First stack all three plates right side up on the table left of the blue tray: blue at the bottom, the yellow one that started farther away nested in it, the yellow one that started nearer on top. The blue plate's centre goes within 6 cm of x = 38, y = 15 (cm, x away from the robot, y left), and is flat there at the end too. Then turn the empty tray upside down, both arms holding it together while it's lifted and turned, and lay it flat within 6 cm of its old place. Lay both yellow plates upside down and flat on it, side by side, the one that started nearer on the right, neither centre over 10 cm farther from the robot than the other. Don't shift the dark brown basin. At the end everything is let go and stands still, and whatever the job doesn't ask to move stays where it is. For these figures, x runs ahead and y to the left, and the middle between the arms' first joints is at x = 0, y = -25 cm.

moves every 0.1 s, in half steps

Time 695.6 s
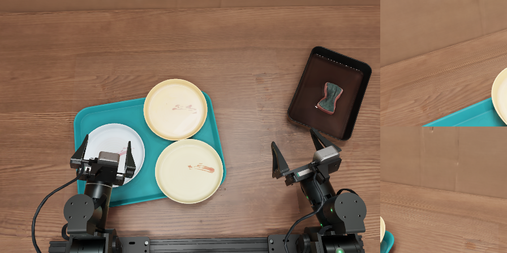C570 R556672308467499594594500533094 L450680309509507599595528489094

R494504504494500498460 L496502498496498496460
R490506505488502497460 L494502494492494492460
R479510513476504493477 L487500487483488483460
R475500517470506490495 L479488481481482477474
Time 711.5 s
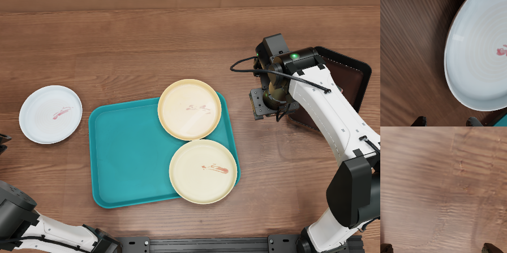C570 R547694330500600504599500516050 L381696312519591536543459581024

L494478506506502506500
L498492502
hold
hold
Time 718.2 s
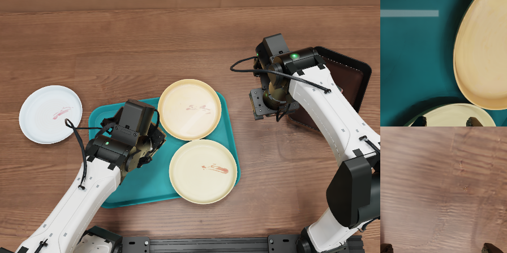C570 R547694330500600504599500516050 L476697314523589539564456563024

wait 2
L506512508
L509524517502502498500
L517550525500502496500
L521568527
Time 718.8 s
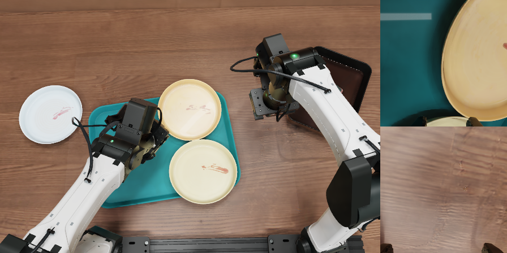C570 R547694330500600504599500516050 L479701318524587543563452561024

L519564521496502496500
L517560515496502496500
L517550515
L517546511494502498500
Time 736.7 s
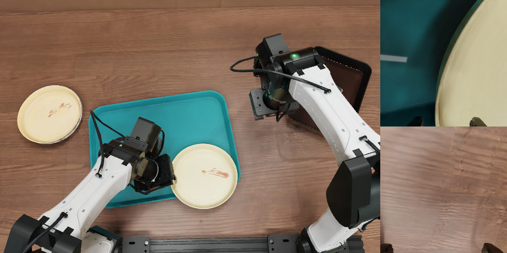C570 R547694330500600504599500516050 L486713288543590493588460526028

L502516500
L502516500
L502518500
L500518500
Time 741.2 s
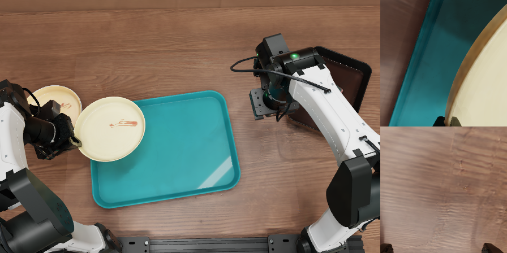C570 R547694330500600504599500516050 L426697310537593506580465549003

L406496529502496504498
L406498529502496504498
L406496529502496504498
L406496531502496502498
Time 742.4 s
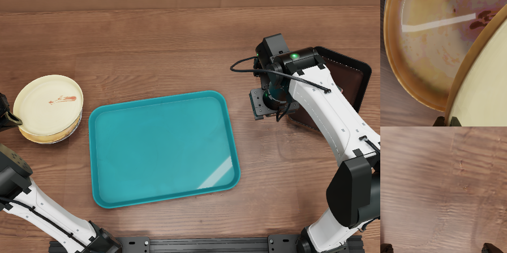C570 R547694330500600504599500516050 L386697325532594511574468559003

L453514509
L464522504
L468526502502498500498
L468526500
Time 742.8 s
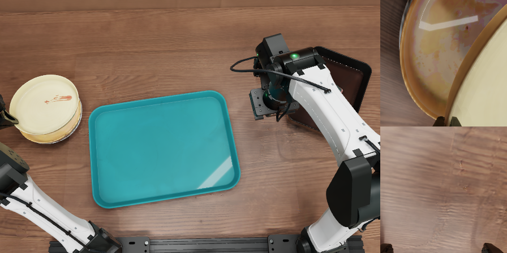C570 R547694330500600504599500516050 L383700326532594511574468559003

L470520500
L476520501
L478522501
L482522499
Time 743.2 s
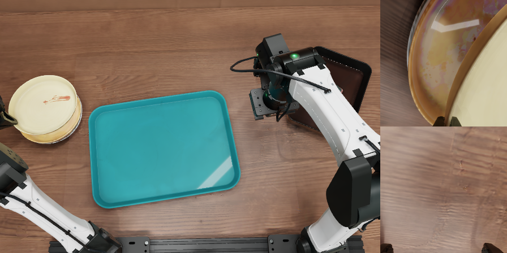C570 R547694330500600504599500516050 L381702327531594512574468559003

L486526495
L490524491
L493520490
L493518490
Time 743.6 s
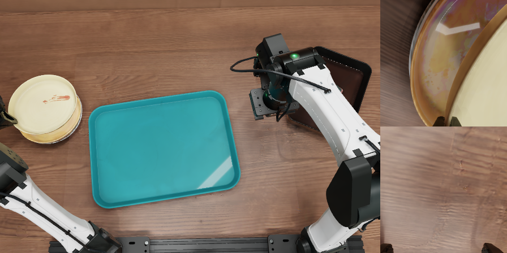C570 R547694330500600504599500516050 L380703327531594513574468559003

L493518490
L493518490
L491516489
L492516492
L496510494
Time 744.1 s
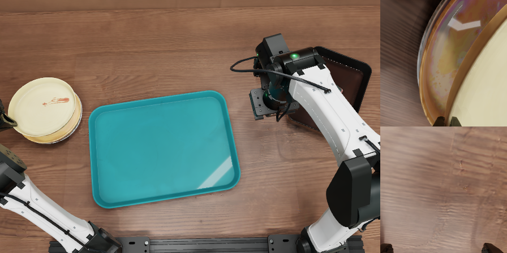C570 R547694330500600504599500516050 L379705326532594512574468560003

hold
hold
hold
L500504500
L500510500500496500498
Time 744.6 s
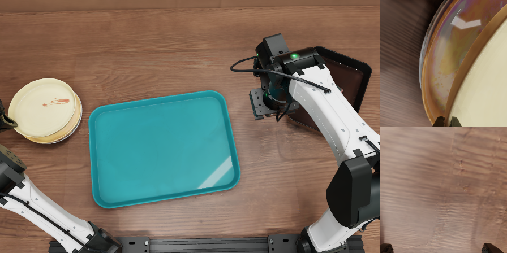C570 R547694330500600504599500516050 L379706326532594512574468559003

L498522500498494500498
L498528498498492498498
L498524498498490498498
L500522496498490498498
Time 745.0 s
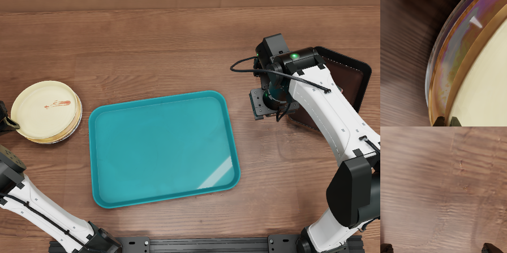C570 R547694330500600504599500516050 L379710326531594512573468560003

L500512498498492498498
L502504498498494498498
hold
hold
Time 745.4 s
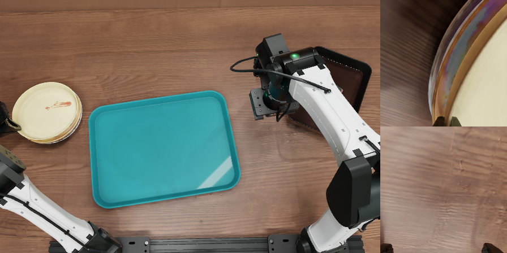C570 R547694330500600504599500516050 L379711325532594512572468561003

L500498500498496500522
L500498500500496500522
L500498502500496500514
hold
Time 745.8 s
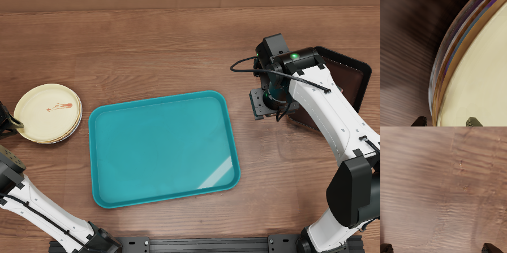C570 R547694330500600504599500516050 L379711325532594512571468562024

hold
hold
L496470504504500502500
L494444508506502506500
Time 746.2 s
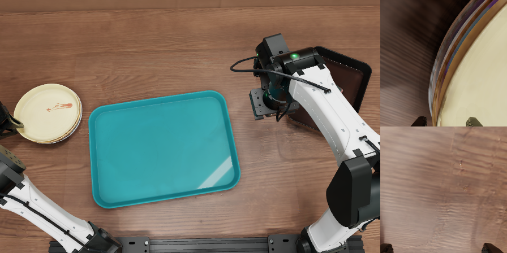C570 R547694330500600504599500516050 L379711325532594512571468563024

L486416505511500511500
L480396501515498515500
L473372484525494521500
L463354476532492530500
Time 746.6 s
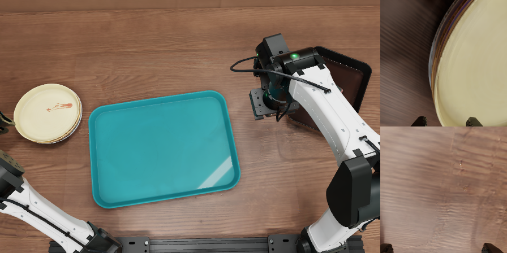C570 R547694330500600504599500516050 L377700323528595517570468564024

L467366474532492530500
L481398475525496521500
L497446488513502511500
L504476496508504504500
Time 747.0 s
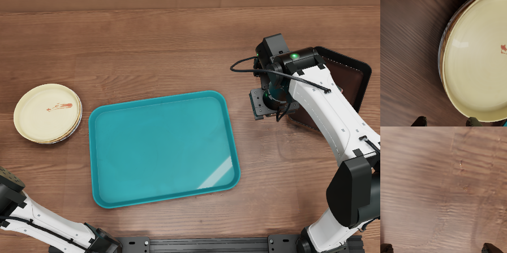C570 R547694330500600504599500516050 L373686319517594528570468564024

L506484500506506504500
L506482500506506504500
L504478500506504506500
L504478500506504506500
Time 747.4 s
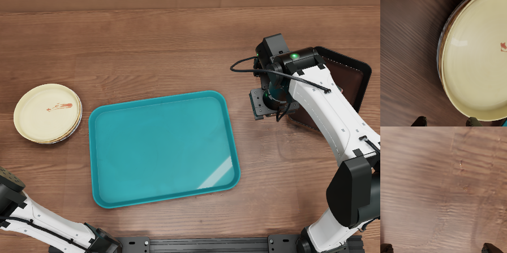C570 R547694330500600504599500516050 L373686319518594529570468563024

L502478500504504506500
L502484502
L500492502
L500496502
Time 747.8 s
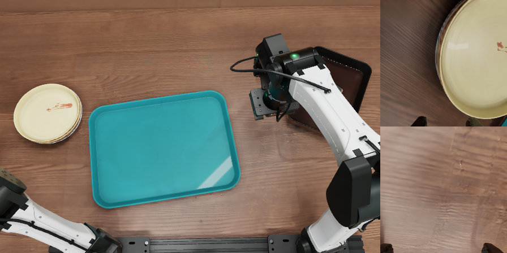C570 R547694330500600504599500516050 L373684319516594530572468562024

L500496502
L500496502
L500496502
L500496502
L498496502
L498496502
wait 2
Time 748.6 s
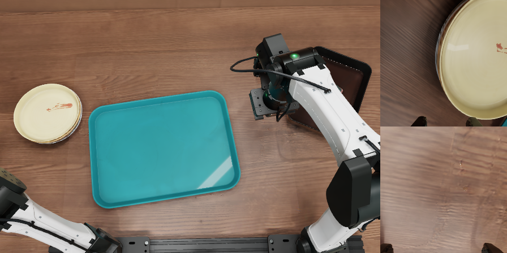C570 R547694330500600504599500516050 L373684319516594530572468562024

hold
R494500502500508500490 L516504505498494500516
R488500505500514502490 L533506510498488498516
R481500511500524502495 L561514513494480498508
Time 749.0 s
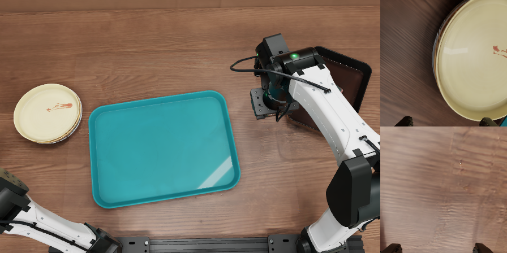C570 R547694330500600503599500513040 L375683321513594532571468563039

R473502517502530502500 L583522517490474495500
R467500520502534502500 L589528517486470493500
R463498520504536504500 L587530513484466491500
R463496522504538504500 L584534511484462491500
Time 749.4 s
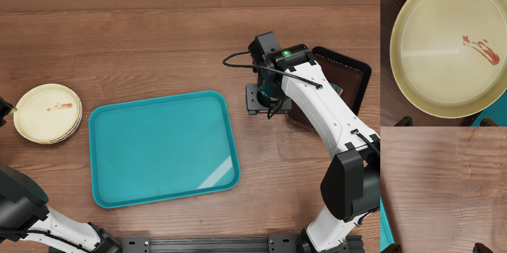C570 R544695332500600503600500498040 L389684325511594531564469570040

R465496520502538504500 L584534511484460493500
R463496522502538504500 L584534511482460493500
R463498520502538504500 L584534511482458493500
R461498520502540504500 L580536510482458495500
